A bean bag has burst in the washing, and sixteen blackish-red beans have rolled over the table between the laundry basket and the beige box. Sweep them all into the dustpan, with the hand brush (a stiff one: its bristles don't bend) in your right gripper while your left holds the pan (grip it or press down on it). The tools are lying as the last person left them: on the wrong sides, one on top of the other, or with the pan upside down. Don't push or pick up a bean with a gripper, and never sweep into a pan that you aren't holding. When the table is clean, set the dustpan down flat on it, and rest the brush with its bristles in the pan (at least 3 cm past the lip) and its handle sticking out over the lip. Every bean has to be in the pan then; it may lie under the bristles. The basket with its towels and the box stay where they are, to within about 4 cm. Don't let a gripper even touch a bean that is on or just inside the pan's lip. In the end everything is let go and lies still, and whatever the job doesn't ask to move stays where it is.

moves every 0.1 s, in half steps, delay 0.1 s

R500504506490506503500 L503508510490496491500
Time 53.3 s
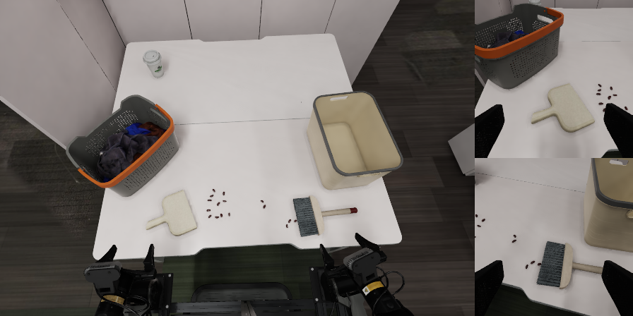C563 R572689280476551583596500527100 L428683275500546589600498501100

R499506514480512507500 L507516518479492485500
R499512524465520512493 L510530533466486472494
R498514532457528515493 L513536543456482461494
R502518538451534521490 L513542549453474453491
R503522544446538525493 L511542551451470449494
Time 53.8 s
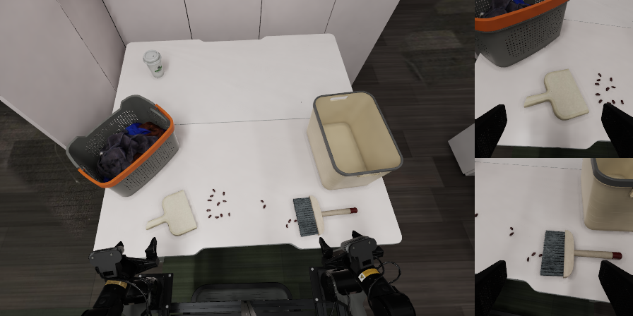C563 R573691283482563575598507518093 L428688280500561579599488509095

R507526547446542529491 L507544553453466445492
R511530547448544529494 L505544552455462443495
R515534545450544529492 L499544552457458443492
R517536545450544531494 L495544550459456443494
R521538543452546531492 L491544550463454444492
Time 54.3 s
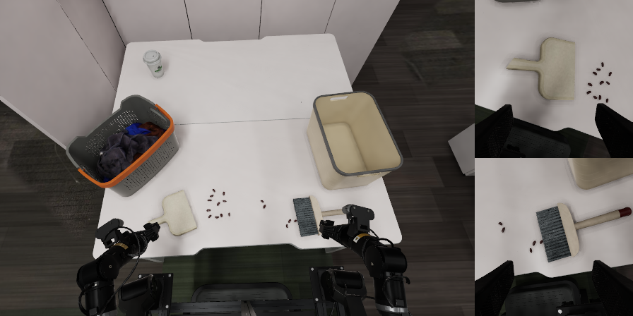C563 R575699294487587548594526479077 L428701290513586549580462546081

R526542542452548531494 L489546547465452446495
R528548538454548533500 L485548545465450446492
R532554534456550533500 L481550545465448446494
R532558534456550535500 L480552541465448448492
R534560534456550535500 L478554539467446448495
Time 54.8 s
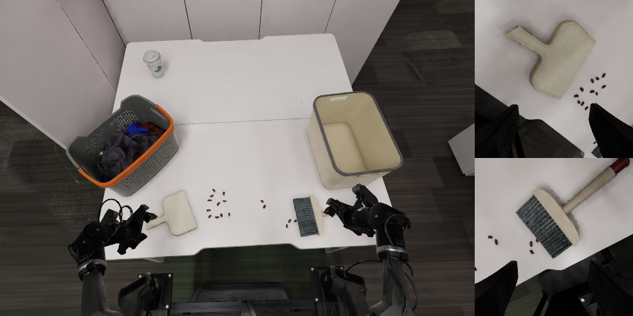C563 R582710301479595522574530440070 L425713297534589531542456580068

R536562536458550534494 L476558535467444448494
R536564538458552534494 L476558533467444448500
R538570536458552534494 L474560529467444450500
R538574532458552534500 L474562527467442450500
R535574524462548532500 L477560521469446454500
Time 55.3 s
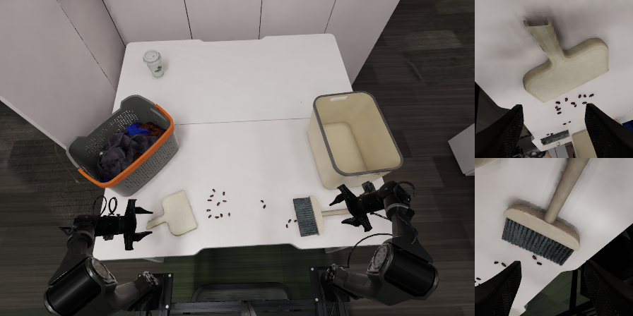C563 R590725309461592503541520411062 L419727302554580525494474596061

R529572516464546530500 L477556519472450458500
R521562509471538524500 L481546515478458467500
R516550505475532521500 L485538511482464471500
R510528505485520513500 L491522510489478481500
R504512502494510508500 L496510508494488492500
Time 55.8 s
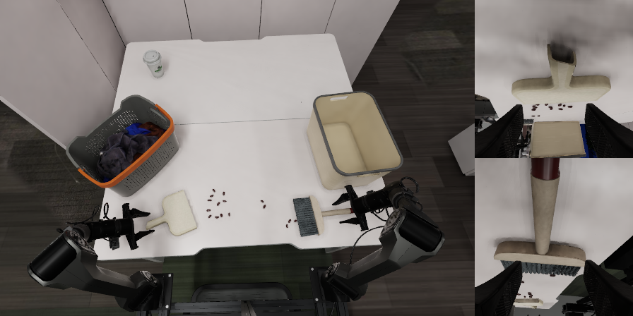C563 R595739311446584495513503401062 L416738303565570529462497592061

R500502502498504504500 L496502508498494496500
L498500506
L498500506
L500500506
L500500504
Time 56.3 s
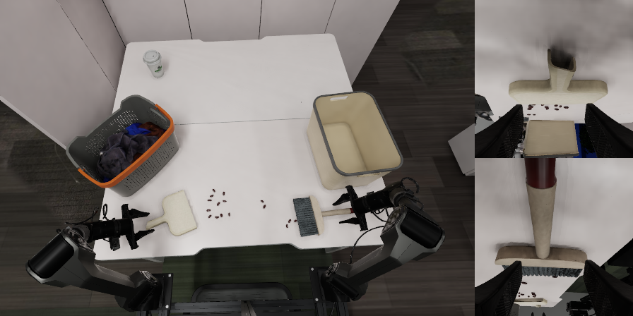C563 R595740311445583496511502401062 L415739303566569530459499591061

hold
hold
hold
hold
hold
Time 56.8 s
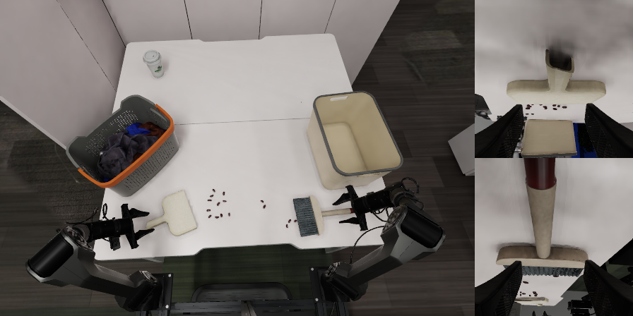C563 R595740311444583496510502401062 L415739304566569531458500591061

hold
R498518508498502508490 L502520504500500500492
R497538516497502516490 L504540506500500500492
R497550518499502516486 L501552510502500500489
R497552518501500512490 L499558510502502504493
R499540512504498504487 L500548506502504504489
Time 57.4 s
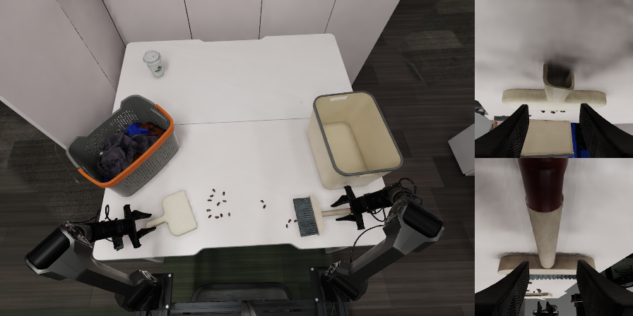C563 R594746313437578494508499400045 L416745305567567531456502590049

R503534510504498498491 L498538504502504504492
R506520508504498496493 L498522502502504504493
R506512506 L498512502502502506500
R504506506504498496500 L498506500502502506500
R504506506504498496500 L498506500
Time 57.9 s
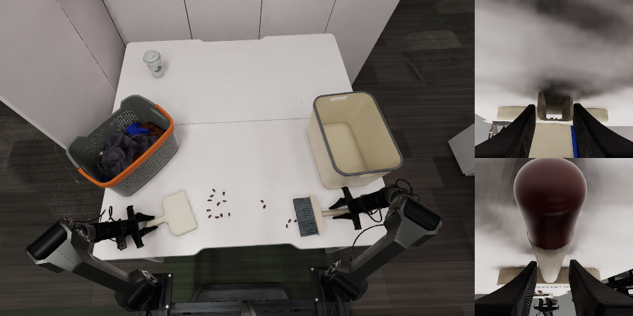C563 R594750314436576494507499400031 L416750305567567531456502590037

R504506506504498496500 L500504498
R504506504504498496500 L500504498
R504504504504498496468 L500502498500504502463
R502502502502500498468 L502502498500502502463
R500502500500500500480 L502500498500502500473
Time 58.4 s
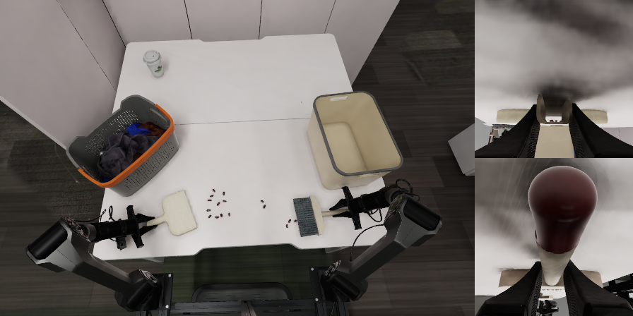C563 R595751314437577495508500400021 L415751306566568531457500590028

R500502500500500500480 L502500498500502500473
R500502500500500500480 L500500498500500500473
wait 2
R502488492 L500478498
R507474484 L500454498
R509460477 L502436498
R510452469 L506426498
R500462468 L510446499498500494490
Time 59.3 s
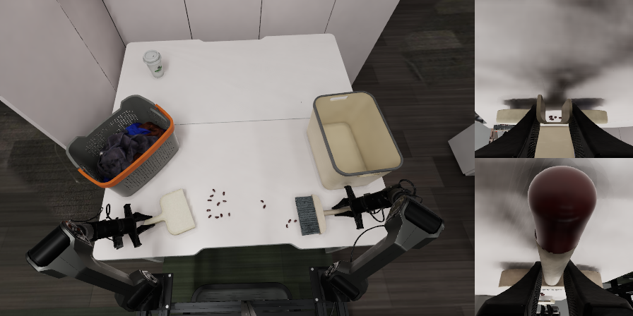C563 R597748315438579498506503400021 L414745306564570532457498590028

R492474471494496506490 L508468498498500494490
R489484477494496506490 L504484500
R489486481494498506490 L502488502
R489486481496498506490 L502488502
R489486481494498506490 L502488502
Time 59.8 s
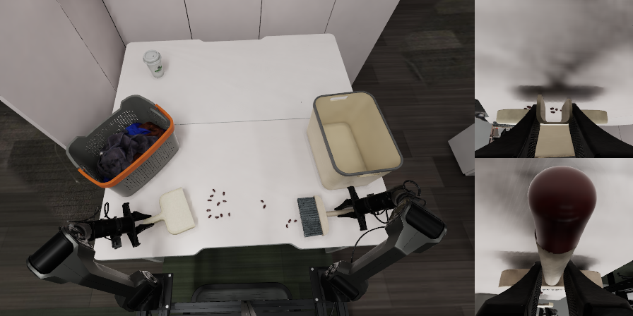C563 R597745313438579498507503400021 L415741305565570531457500590028

R493490486496498504490 L502490502
R497494490 L500494502
R498498494
hold
hold
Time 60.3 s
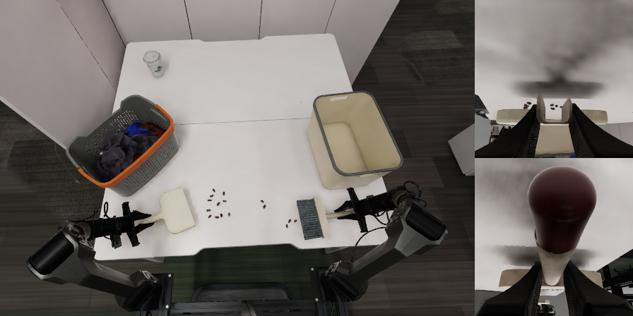C563 R596744311437578496508501400021 L416740305566568531457500590028

hold
R501496488498510496490 L504488504510508507490
R504492474499518490490 L507476510517518513490
R506490464499526486490 L515458515529532524490
R510494467499528482490 L523444519538542530490
R512496467499528480490 L531434518546548537490
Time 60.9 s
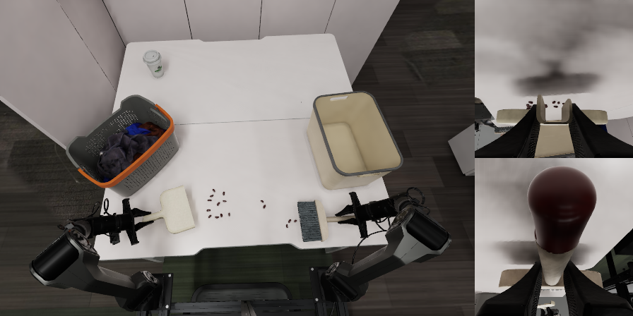C563 R596741305439579500499499400021 L417735308563571532467488594028

R514496467499528480490 L535428516550552539490
R514494467499528480490 L537432514550554539490
R514494467499528480490 L541436512550556539490
R514494465499528480490 L537444516550556539490
R514494465499528480490 L533448522550556539490
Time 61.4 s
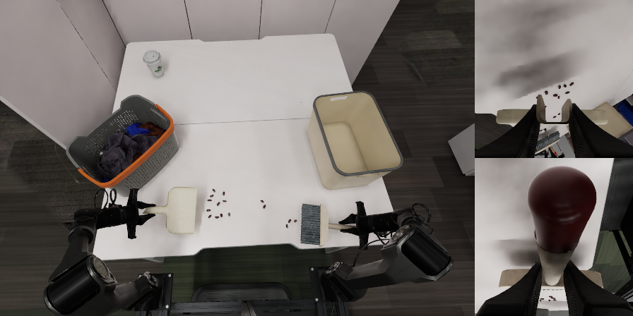C563 R596739297449586510480499402021 L424719312555575535510452587028

R516494465499528480490 L526454530550558539490
R516494465497528480490 L520458537552556541490
R515498479499520486490 L515464543552556543490
R515502491501512490490 L511466549554556543490
R514504501500504494490 L513468551554554543490
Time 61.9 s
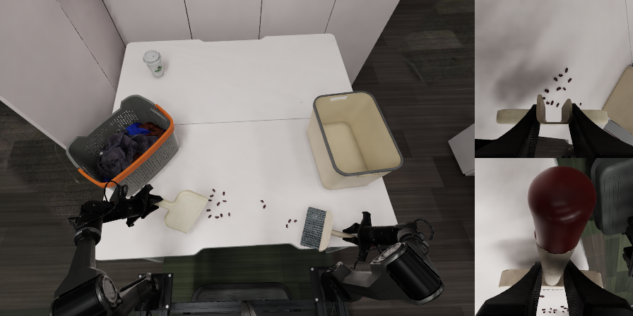C563 R597736289460590516464500407021 L431709317552576539555436554028

R512504505500502494490 L515468553556554543490
R512504505502502494490 L521472553556554543490
R512504507502502494490 L523474555558552541490
R510504505 L529482558558552539490
R506502502 L530490560560552540490
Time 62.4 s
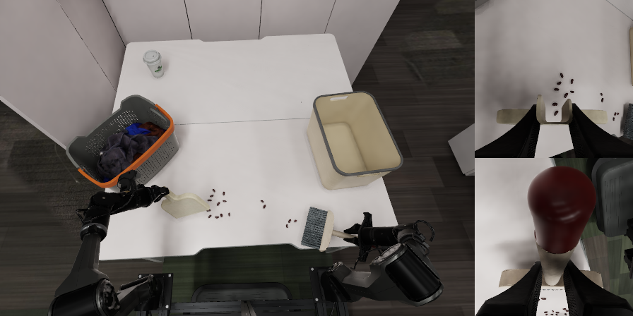C563 R598737290462591517462501407021 L438704324549575544583445502028

L533504558560550540490
L533518558558550539490
L529530548550544541490
L524538539544540541490
L516536529534530536490
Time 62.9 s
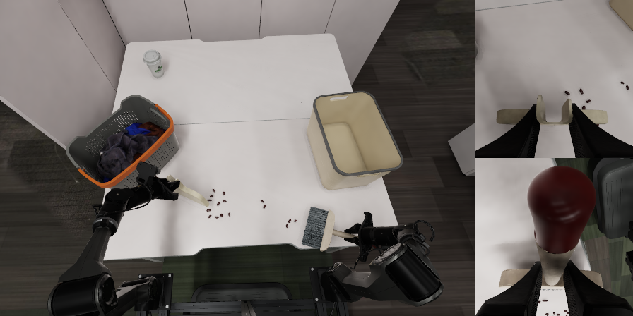C563 R599737290463591517462502408021 L446705333549569553584476452028

L509534523528522532490
L501524516517510521490
L495516512509502513490
L493512510502498504490
L494512508
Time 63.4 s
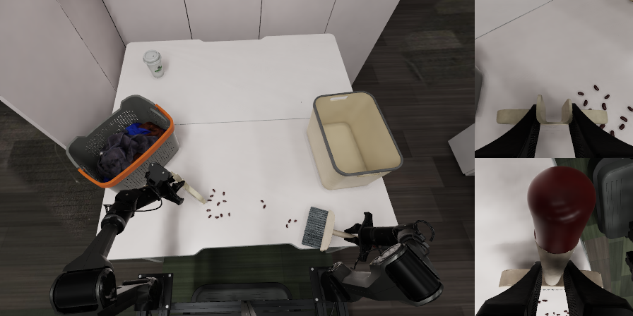C563 R599737290463591517462502408021 L449709335547568556578498438028

L494510508
L494508508
L494506506
L494504504
L496502502
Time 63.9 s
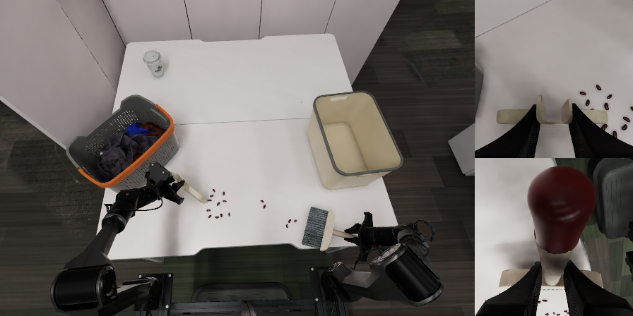C563 R599737290463591517462502408021 L449710336546569556579498439028

hold
hold
L500510500500500502507
L502520502
L502528500
L504528498502502500500
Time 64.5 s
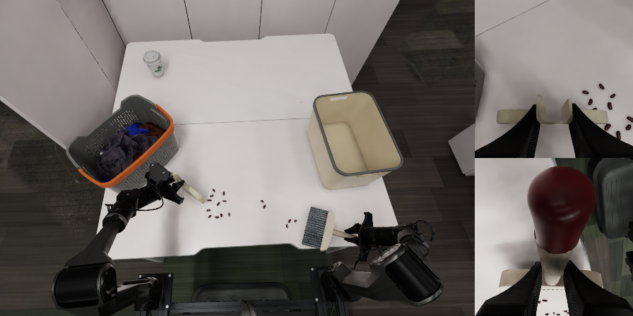C563 R599737290463591517462502408021 L448712336545569557579499439028

L499522490
L491518481
L482520471
L478522461496504502500
L475524454496504504500
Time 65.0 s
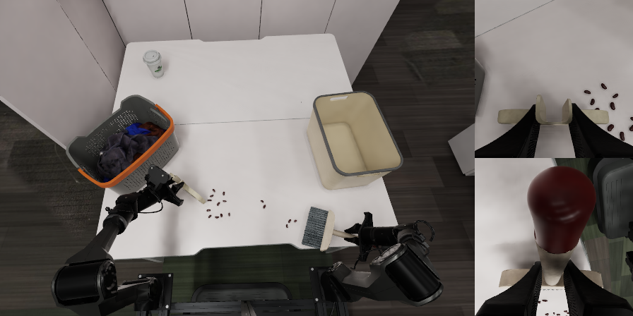C563 R599737290463591517462502408021 L447714335546567559580499439028

L473524454496504504500
L469528448492504508500
L465532444487504509500
L462534440483502513500
L462536438481502513500
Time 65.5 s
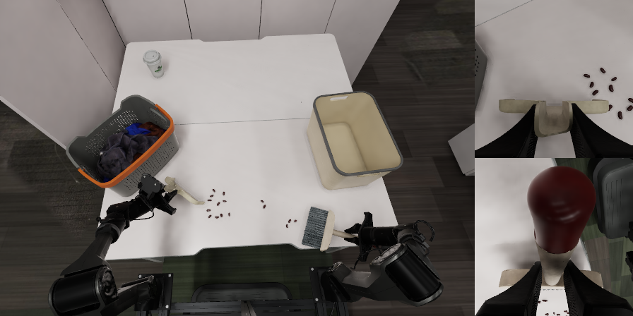C563 R599737290463591517462502408021 L441716328545569557579499439029

L462540438479502515500
L462540436477502515500
L460548434473504518500
L460556432469504522500
L460564432464502526500
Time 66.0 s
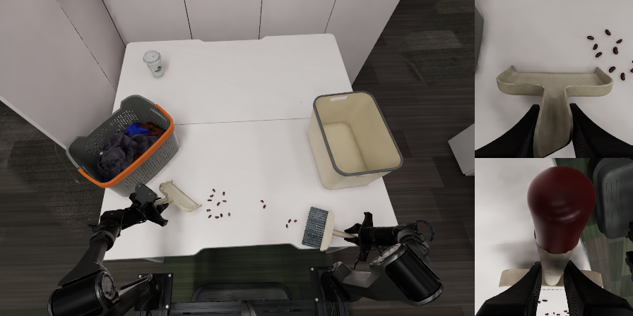C563 R599737290463591517462502408021 L432724317537580547579500439029

L458570433464502528500
L461578442464502528500
L467582450467502524500
L474580460469500524500
L480578467469500524500
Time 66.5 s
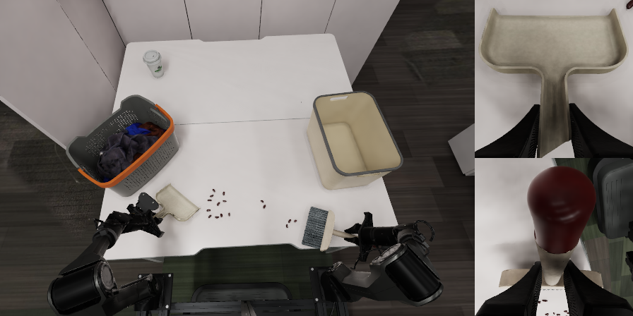C563 R599737290463591517462502408021 L425738307522594527579499438027

L485568475471500522500
L489560481473500520500
L493536490483502515500
L494518496494502508500
L496506498498502504519
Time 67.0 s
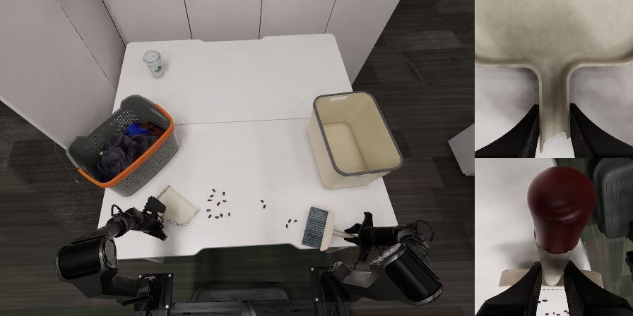C563 R599737290463591517462502408021 L423750303509599510579499439027

L498502498498502502519
L498502498500502502511
hold
hold
hold
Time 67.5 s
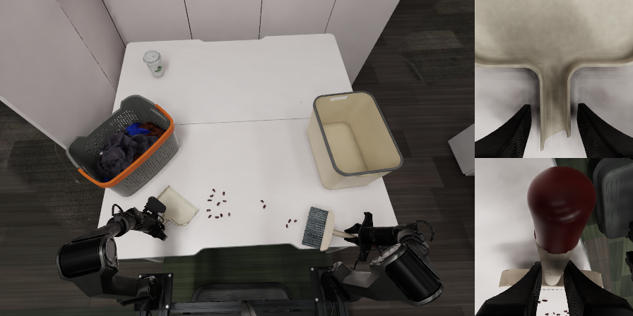C563 R599737290463591517462502408021 L423750303509599510579499439046

hold
hold
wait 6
R496514504 L508500508500498500500
R490528505 L513500517500496500500
R488534507 L517500523500496500493
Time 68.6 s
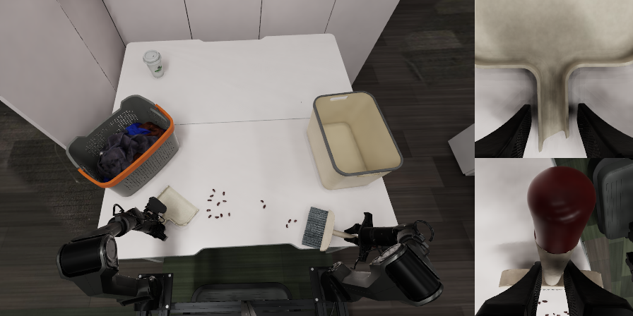C563 R598738290463591517462502408021 L424750303508599509579499439046

R487536509 L514498529500496500493
R487524509 L509496523502496500493
R489516509 L503496514
R494510506 L502498506500500500462
R498508504 L500498506500500500464
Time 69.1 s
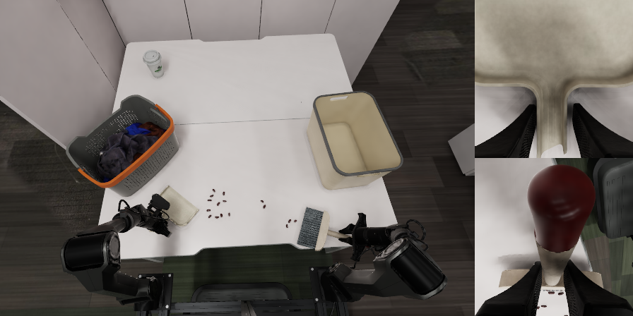C563 R595742290462591516462501408021 L426751306508599509580499441033

R502506504 L500496506500500500471
R504506504 L500498506500500500472
R504506504 L500498504500500500472
R504506502 L500498504
R504504502
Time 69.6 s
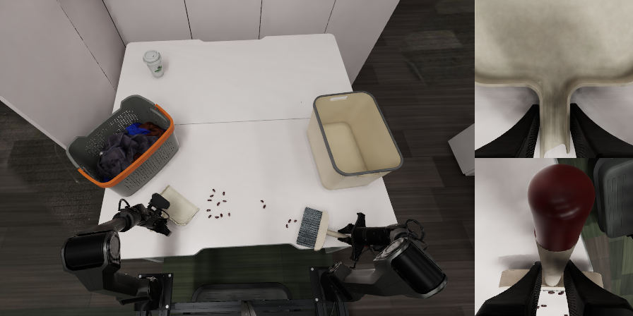C563 R595742291461591517462501408021 L425751307507599509581500441030

R492504508 L502482504500504500490
R479502513 L502466504500508500490
R463502518500500498490 L507468512500522500490
R449500523 L511478523502534500490
R438498526500500502490 L514488529502544500490
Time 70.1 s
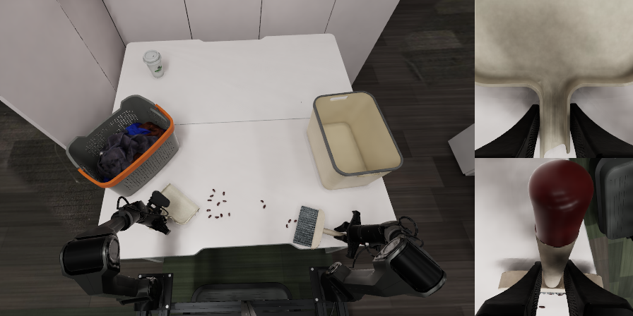C563 R591743293462591516464502407021 L426747308508599508577499436030

R432496530 L514494529502550500490
R428494534500500502490 L516498527500552500490
R426494538500500502490 L516498527498550500490
R424492540500498504490 L516498527498550500490
R424492540500498504490 L516498527498550500490
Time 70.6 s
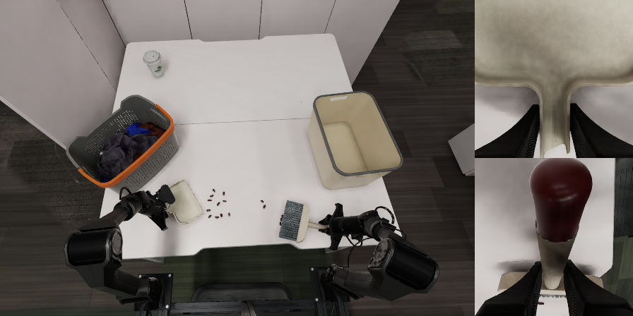C563 R577744300463592515468503405021 L429746315510599507551501414030

R423492542500496504490 L517500525498550500490
R425492544500496504490 L517500525498552500490
R425490544500496504490 L515500525498550500490
R423490542500496504490 L515500523498548500490
R421490541500494504490 L511504517500538500490
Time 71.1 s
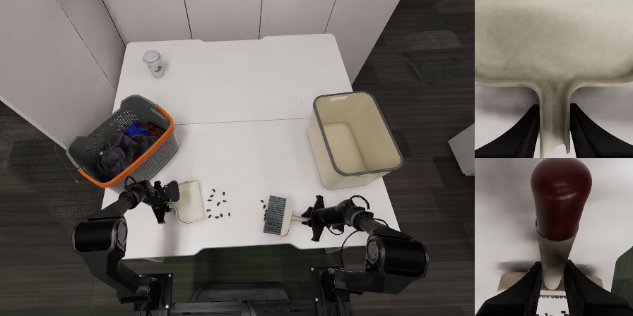C563 R562744307463592513474503403021 L431746321512599503520500402030

R419490541498492504490 L507508510500530500490
R419490541498490506490 L504514502498518500490
R420490539498490506490 L502516498498510500490
R420490535500488504490 L502514498
R422488533500488504490 L502510500
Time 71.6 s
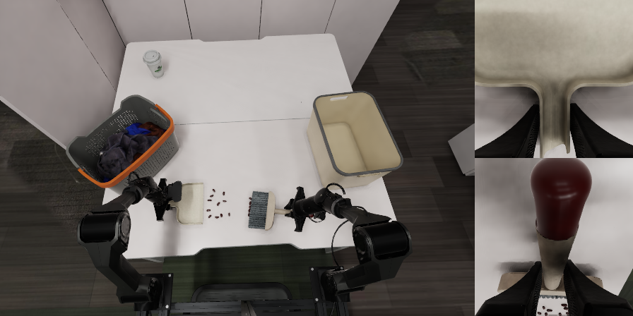C563 R546745314461592509483502401021 L432749322512599500505499400030

R428488530498490502490 L502514502
R436488526498490502490 L500520502
R449490517498492502490 L500516502
R457490511498492504490 L502510500
R474490504496494504490 L502508498
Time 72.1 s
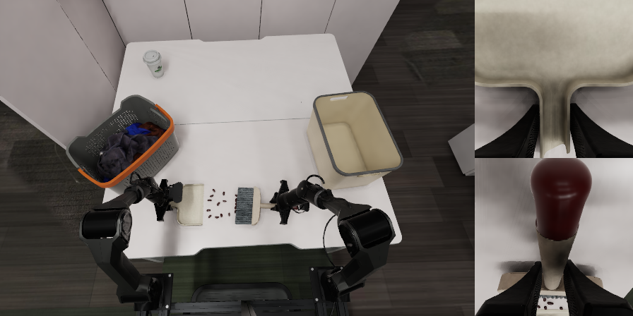C563 R534745320460592507489503401021 L432751322512599499503499400030

R486488501 L502508498
R492488498 L502508498
R492488496 L502508498
R492488496 L502508498
R492488496 L502508498
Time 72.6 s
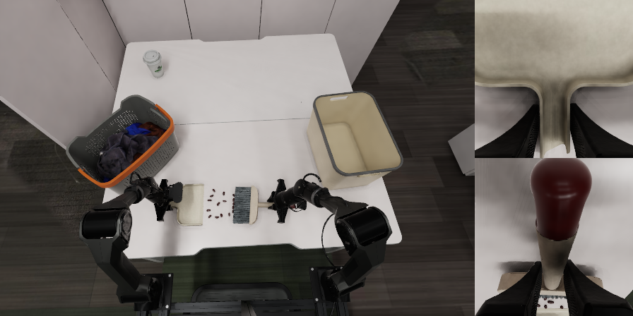C563 R532745321460591507490503401021 L432751322512599499503499400030

R494492496 L502506498
R498494498 L500506498
R500496500 L500506498
L500506498
L500506498
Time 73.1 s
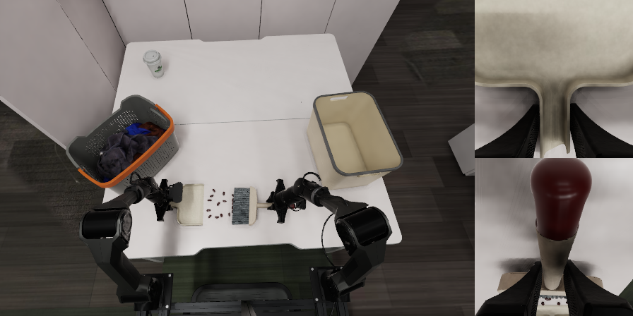C563 R531744320459591504492501400021 L433751322512599499503499400030

L500506498
R508496502 L500506498
R514496501502500498490 L500506498
R516496499502500496490 L500506498
R516498499500500494490 L500506498
R510502497498500492490 L500506498
R504502496499500490490 L500506498
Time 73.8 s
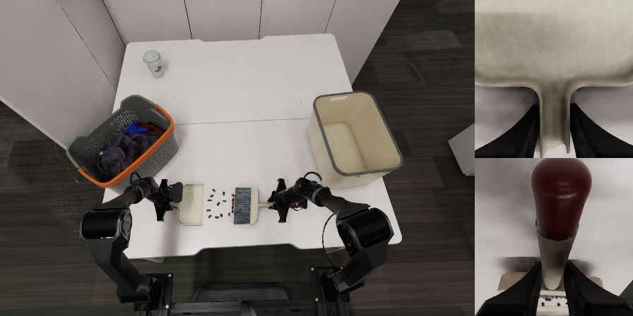C563 R533743320461592505492502400021 L433751323512599500503499400030

R492502502500500494490 L500506498
R480504503 L500506498
R468506504500498498490 L500506498
R459508508 L500506498
R455506511500498500490 L500506498
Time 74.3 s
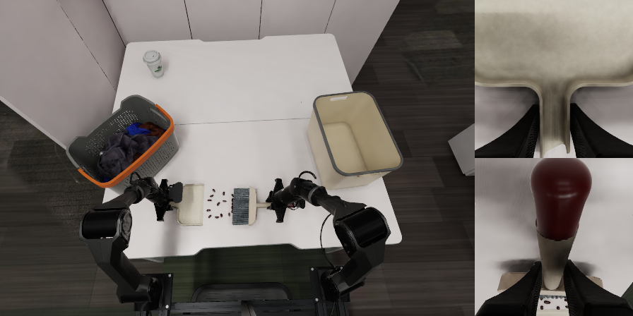C563 R530743321464593504493502400021 L433751323512599500503499400030

R455506513502496500490 L500506498
R455506511500494498490 L500506498
R455506509 L500506498
R455506507500496498490 L500506498
R456508505500496500490 L500506498
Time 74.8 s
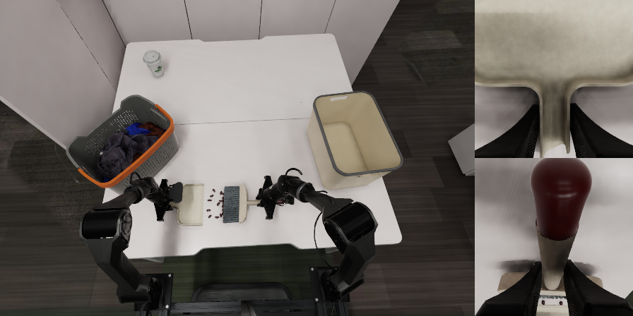C563 R520743324464593504496503400021 L433751323512599500503499400030

R454508503498494500490 L500506498
R454506503 L500506498
R454506501 L500506498
R456506499 L500506498
R454506497 L500506498
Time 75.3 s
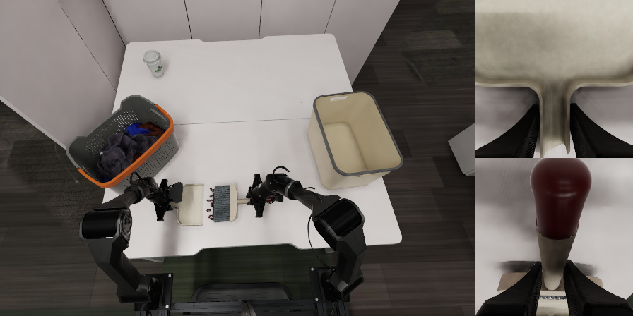C563 R510744325463593503499502400021 L433751323512599500503499400030

R454508497498498498490 L500506498
R458506496 L500506498
R462504496 L500506498
R466500494 L500508498
R466498494500500500490 L500506498
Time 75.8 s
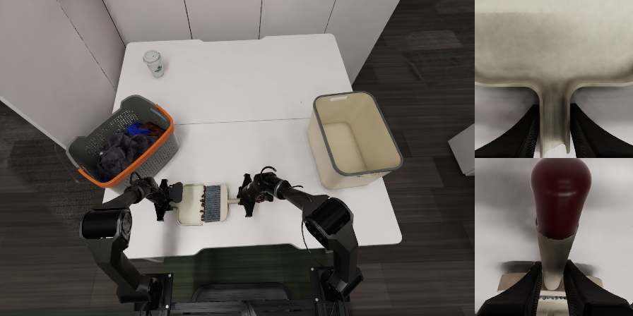C563 R501744325464593502499502400021 L433751323512599500503499400030

R462500496 L500506498
R458502498500500502490 L500506498
R456504497500500504490 L500506498
R454510495 L500506498
R454510495500500504490 L500506498
